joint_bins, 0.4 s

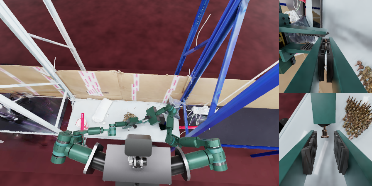R joints -73 114 125 -74 10 99 -117, 345 -36 98, -23 66 -72, 95 31 -1, 23. L joints 64 77 -20 -85 -11 28 68, 332 -3 109, 29 -77 -56, -19 53 -83, 3. Camera -93 -2 1517, 46 1 -89, 5 -100 1

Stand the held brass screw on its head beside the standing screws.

128 128 128 128 128 128 128 72 121 119 132 102 115 162 127 5
